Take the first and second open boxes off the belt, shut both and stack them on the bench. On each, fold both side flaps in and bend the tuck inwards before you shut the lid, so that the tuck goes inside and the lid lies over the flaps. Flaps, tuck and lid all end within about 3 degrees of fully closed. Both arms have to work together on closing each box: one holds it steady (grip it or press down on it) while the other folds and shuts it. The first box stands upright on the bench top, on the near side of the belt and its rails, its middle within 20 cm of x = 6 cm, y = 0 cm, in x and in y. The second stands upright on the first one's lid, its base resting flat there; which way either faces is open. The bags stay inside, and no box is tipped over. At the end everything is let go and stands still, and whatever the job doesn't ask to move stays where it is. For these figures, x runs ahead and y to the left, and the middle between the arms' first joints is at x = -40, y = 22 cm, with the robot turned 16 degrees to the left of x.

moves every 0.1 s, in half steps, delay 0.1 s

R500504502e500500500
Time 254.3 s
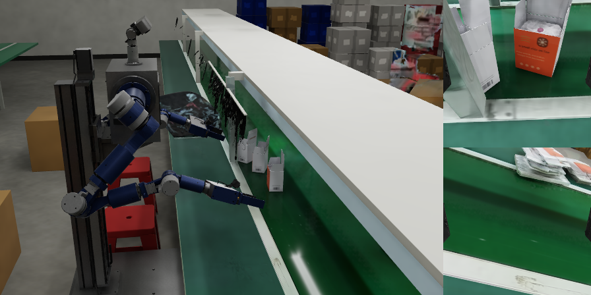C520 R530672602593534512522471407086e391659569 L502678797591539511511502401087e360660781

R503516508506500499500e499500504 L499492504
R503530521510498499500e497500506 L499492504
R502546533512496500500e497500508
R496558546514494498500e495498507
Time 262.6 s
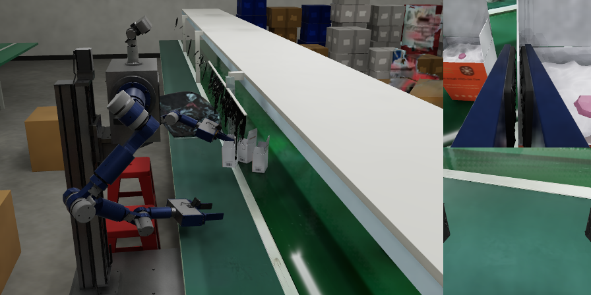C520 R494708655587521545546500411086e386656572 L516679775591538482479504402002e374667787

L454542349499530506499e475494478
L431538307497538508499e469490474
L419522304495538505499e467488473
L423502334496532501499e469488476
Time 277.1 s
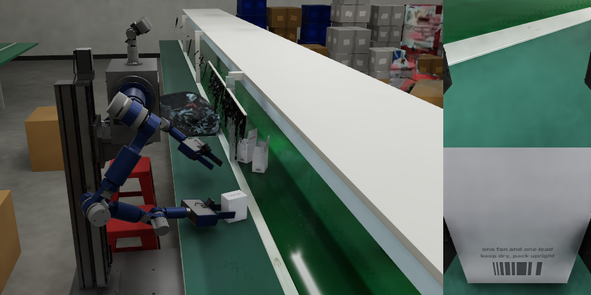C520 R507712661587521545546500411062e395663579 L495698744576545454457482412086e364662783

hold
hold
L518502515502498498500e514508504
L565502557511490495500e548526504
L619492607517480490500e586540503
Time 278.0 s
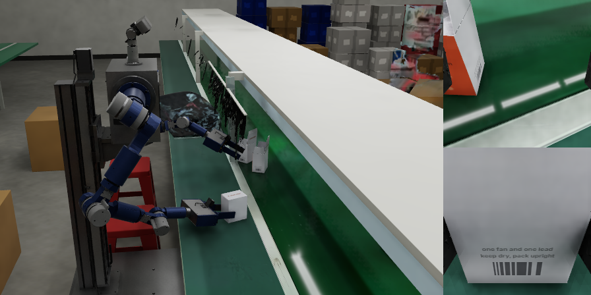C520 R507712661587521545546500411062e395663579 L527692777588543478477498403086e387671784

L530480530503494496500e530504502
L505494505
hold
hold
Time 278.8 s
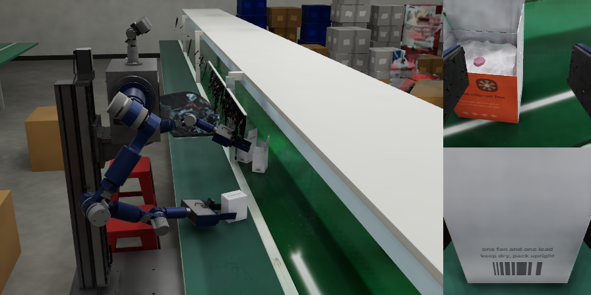C520 R507712661587521545546500411082e395663579 L535690784590541484482500402056e396672785

R489474494 L529516492498504500473
R481458489 L544522490500502500490
R476446487 L558526490
R483466492 L539514493
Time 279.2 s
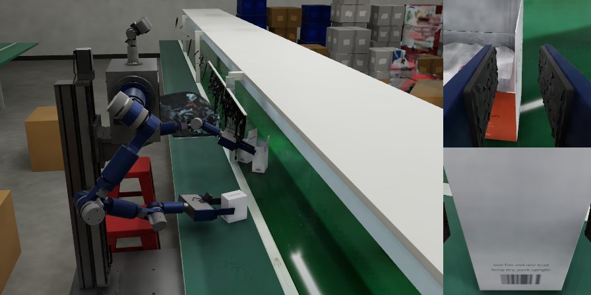C520 R505704661587521545546500411086e391661578 L543695782589541482481500402025e402673786

R491480495 L519504496
R491478495 L512504498
R491478495 L512506498
R491478495 L512506498
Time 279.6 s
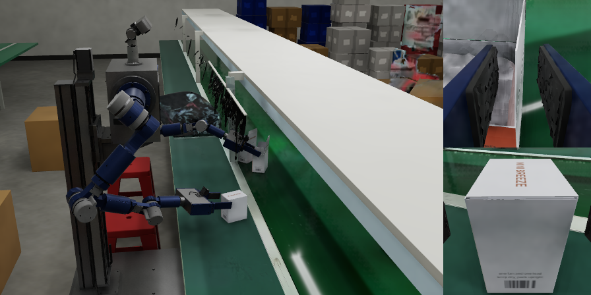C520 R502699659587521545546500411086e386657577 L548697781589541482481500402024e407673785

R491478495 L507502495
R489478494 L503500492
R489478494 L501502496500500500486
R491478495 L500502500500500500486
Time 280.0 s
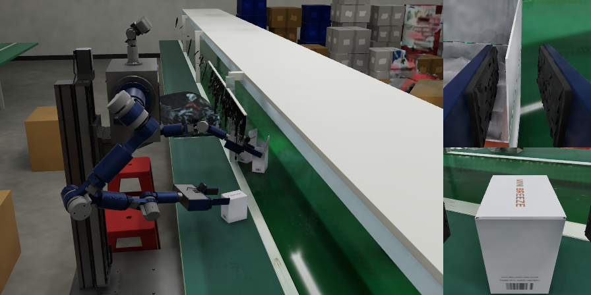C520 R500694658587521545546500411086e383655576 L549697780589541482481500402019e409673784

R491478495 L500500500500500500486
R491476495 L500500500500500500489
R485466494 L500476500
R481456491 L500450500
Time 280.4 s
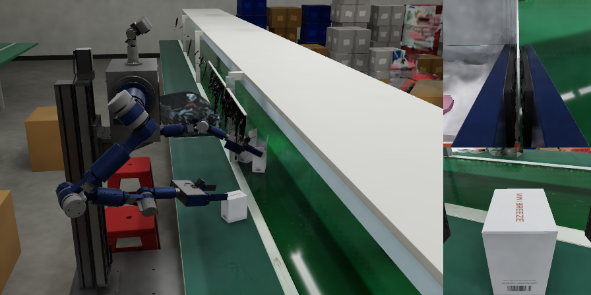C520 R498688657587520545546500411086e379652575 L549697780589542482481500402002e409673784

R489476494 L500468500
R496496497 L502492500
hold
hold
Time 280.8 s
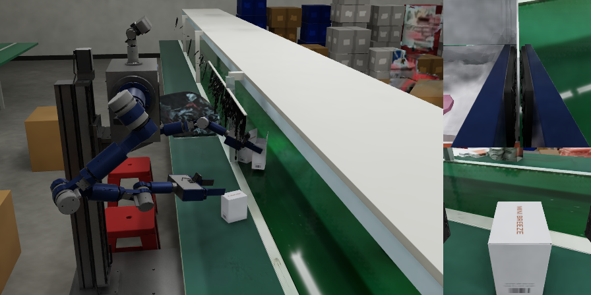C520 R496683656587520545546500411086e376649574 L549693780589542482481499402002e409673784

hold
L492498501502502498499e492500511
L470494498506508499499e469498532
L439494488510518497499e444494557
L411494474514526498499e419484580
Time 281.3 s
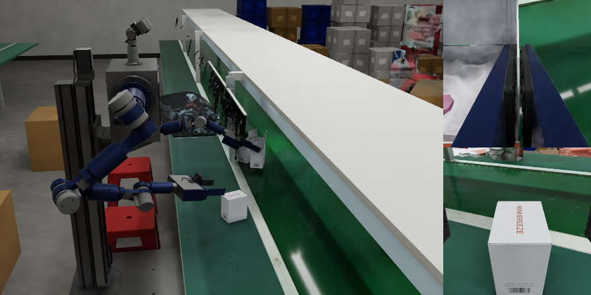C520 R496683656587520545546500411086e376649574 L545691779589541479476503403002e405672789

L386492450514532500499e409470595
L365488423512540502499e404454602
L349484403505546505499e413440605
L339480394499548508499e426428601
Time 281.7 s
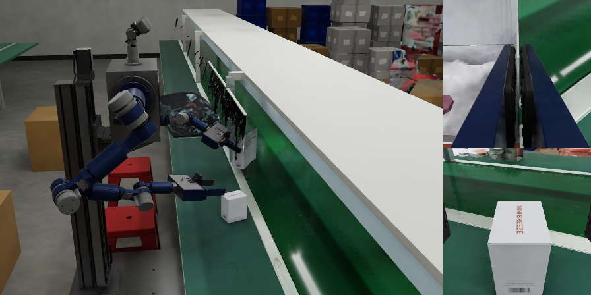C520 R496683656587520545546500411086e376649574 L519688766581543460451511413002e386665808

L338478396494546511499e443426591
L357474408492540511499e462432574
L386474428492530511499e478446556
L431482459495518507499e490468533
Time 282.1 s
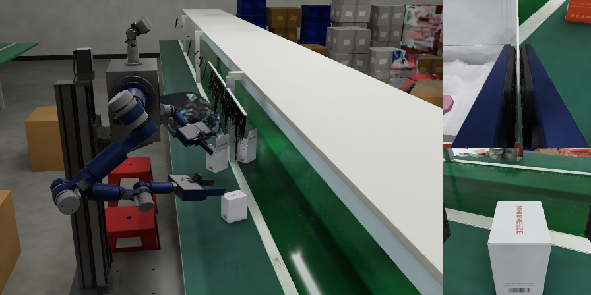C520 R496683656587520545546500411086e376649574 L487682745561546435426503433002e375651826

L476494487498506502499e496488512
L496500497
hold
hold
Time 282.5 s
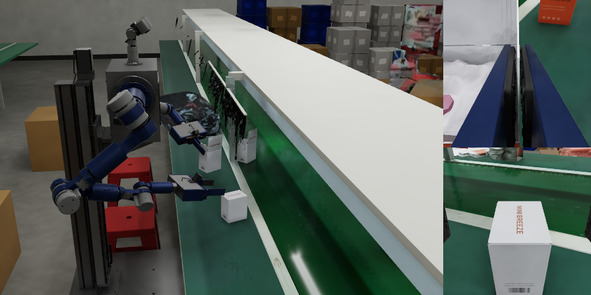C520 R496683656587520545546500411086e376649574 L481680742556546431423500437002e374647829

hold
L502506498e503506496
L510518489499498504499e507522481
L518532474497496508499e514544457
L526538453495496509499e525562435
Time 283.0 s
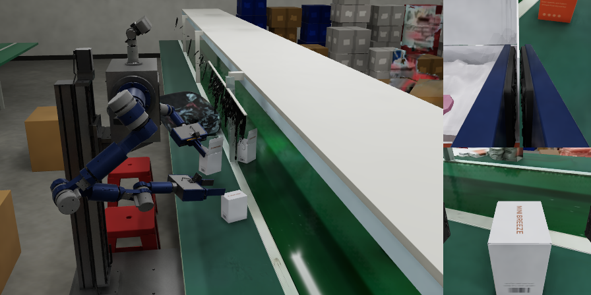C520 R496683656587520545546500411086e376649574 L482684740556547432423498436002e376651825

L534536424492496511499e540574414
L543524393491500509499e558578397
L546506365491506507499e578572383
L547478341494512503499e596562374
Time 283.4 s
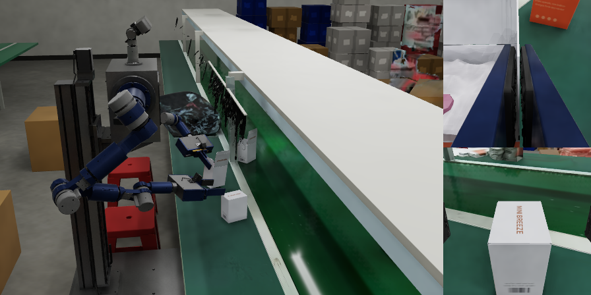C520 R496683656587520545546500411086e376649574 L489691721552548429424488436002e385665807

L547448327494516497499e608544369
L541422326497518492499e612524374
L532406337500518486499e609504381
L521398356502516484499e597490396
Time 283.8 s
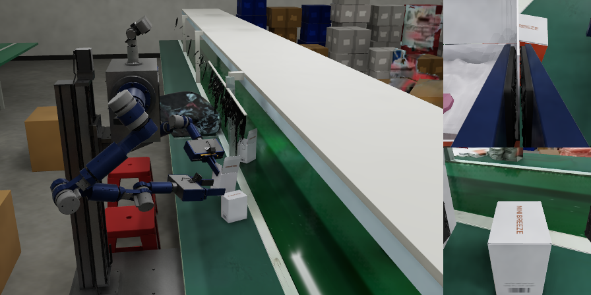C520 R496683656587520545546500411086e376649574 L498680684544545422417489446002e407674780

L513404385504514484499e582480412
L507418414502510486499e559480433
L502454452501504492499e533486464
L500482484e512494487
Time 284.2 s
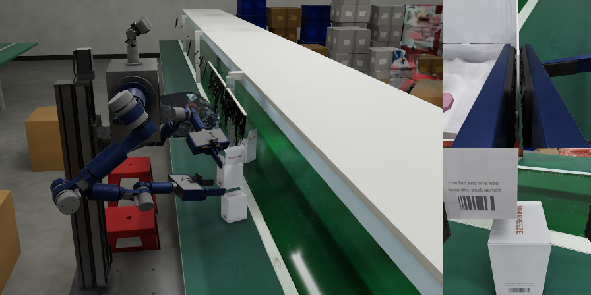C520 R496683656587520545546500411086e376649574 L500663662542542419412498453002e423671763

hold
hold
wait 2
R511502506 L505508491
R523506509 L510518483
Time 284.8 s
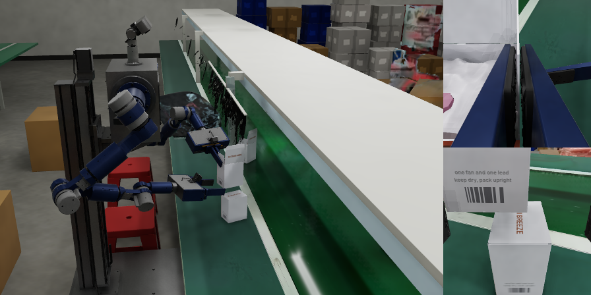C520 R496684656587521545546500411086e377649575 L500662660542542419411499454002e424670761

R527506512 L510520483
R528504514 L508520483e473496462
R528504514 L508518485e468496455
R528506514 L506514485
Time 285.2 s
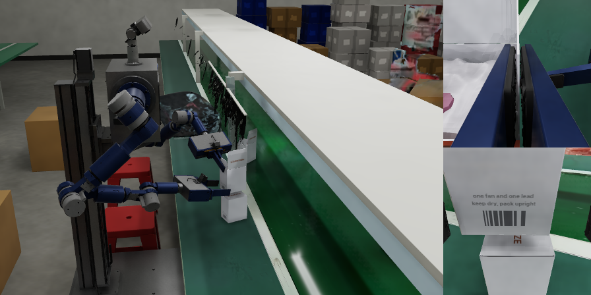C520 R502685658587521545546500411086e380653578 L502666657542542419411500454002e422670758

R524504513 L503512492
R523504511 L500510498
R515502508 L500510500e477496477
R507500505 L500508500e474496470
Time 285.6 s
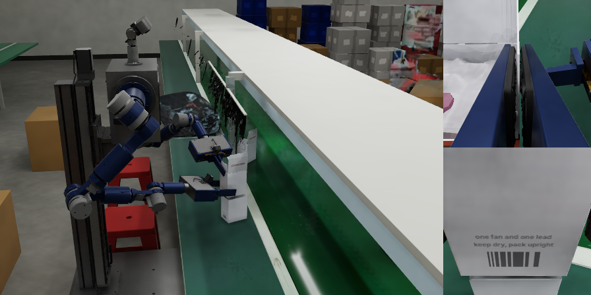C520 R507686661587521545546500411086e383657581 L503669655542542419411500454002e419670755

R504500503500500500472 L500502500500500502514
R502500500500500500472 L500498500500500500512
R500500500500500500490 L502492500500500500507
R500500500500500500495 L502490502e489492474
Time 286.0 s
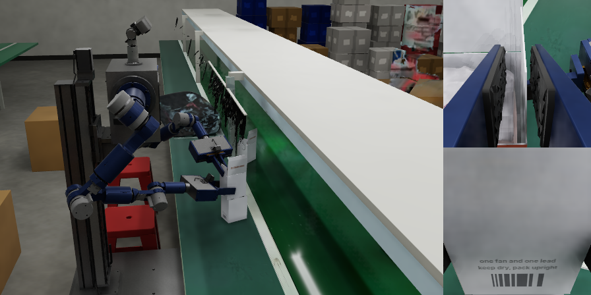C520 R507686661587521545546500411063e384657582 L503669655542542419411500454015e417669751

R500500500500500500495 L501488504500500500516e486492472
R500500500500500500495 L502488502498500502516
R500500500500500500506 L502490502
L502494502
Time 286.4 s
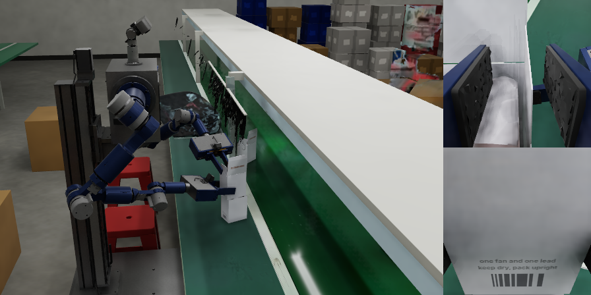C520 R507686661587521545546500411062e384657582 L504666656542542419411500454032e415668747

L502492502e491492479
L502492502e489490474
L502494502
L500496502
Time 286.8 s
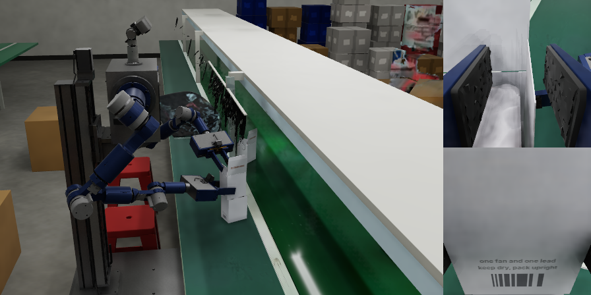C520 R507686661587521545546500411062e384657582 L504664656541541419411500455032e415667745

hold
hold
hold
L511502506500500500512
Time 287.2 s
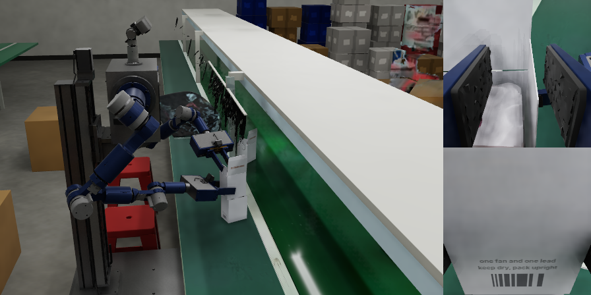C520 R507686661587521545546500411062e384657582 L504663656541541419411500454032e415666745

L523502511500500500512
L526504514
L526504514
L526476514e524488485
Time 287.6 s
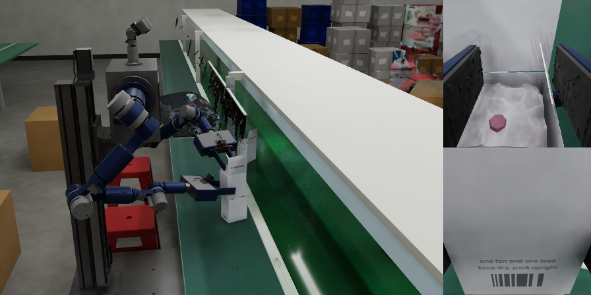C520 R507686661587521545546500411062e384657582 L509663659542541419411499454044e419666745

L525448511e533480476
L515464506500500500540
L504490503500500500540
L500500500500500500517
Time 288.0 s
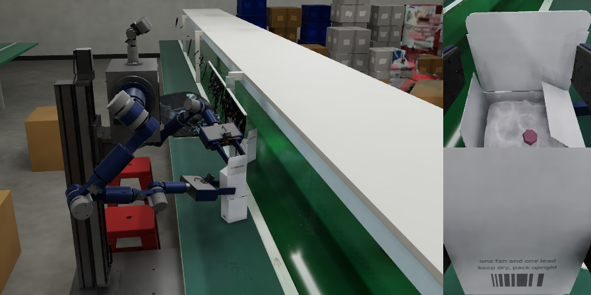C520 R507686661587521545546500411062e384657582 L513656661542541419411500454076e424664743

hold
hold
hold
L500524500
L500548500
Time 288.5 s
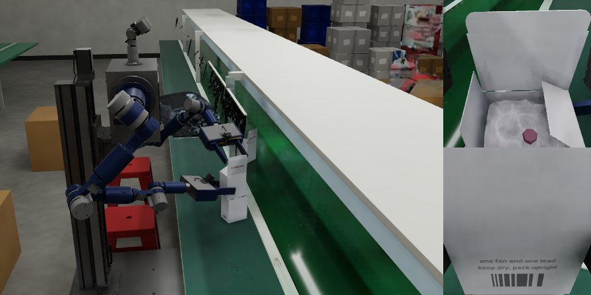C520 R507686661587521545546500411062e384657582 L513657661542541419411500454084e423664743

L498532500500500500462
L500506500500500500462
L500500500500500500485
hold
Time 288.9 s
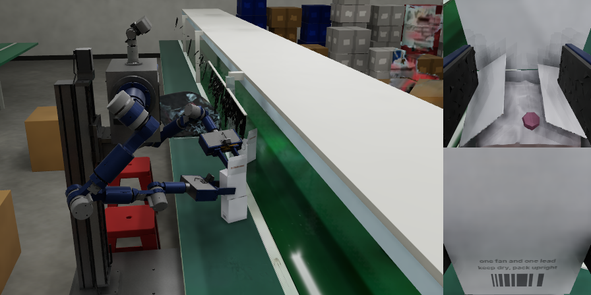C520 R507686661587521545546500411062e384657582 L513664661542541419411500454050e421665745

hold
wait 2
L494512497
L489524494
L492528497
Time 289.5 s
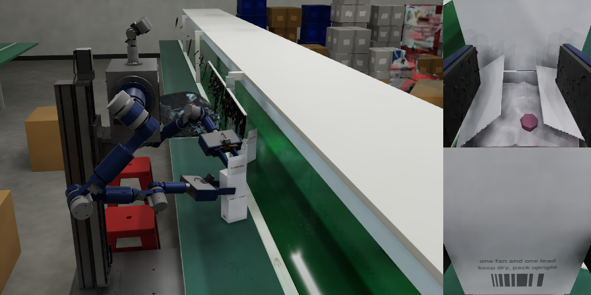C520 R507686661587521545546500411062e384657582 L512664660542540419411500454048e420666745

L498528500
L500490500493500495471
L500454502485500492471
L498448502483500492490
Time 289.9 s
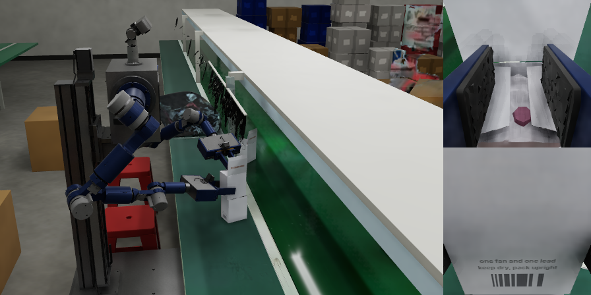C520 R507686661587521545546500411062e384657582 L512665660543537417411500454025e418667747

L498446502481500491500
L498472502491500495500
L500494500
hold
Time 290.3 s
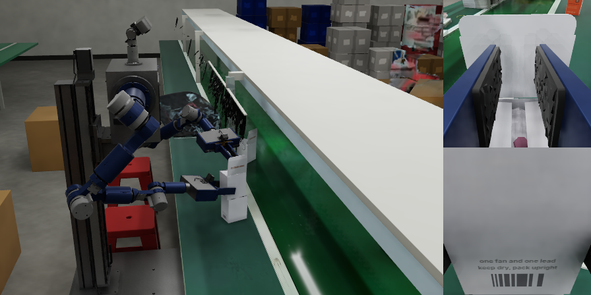C520 R507686661587521545546500411062e384657582 L512656660544526414411500454020e416668748

hold
L505478491
L511458479
L513448476
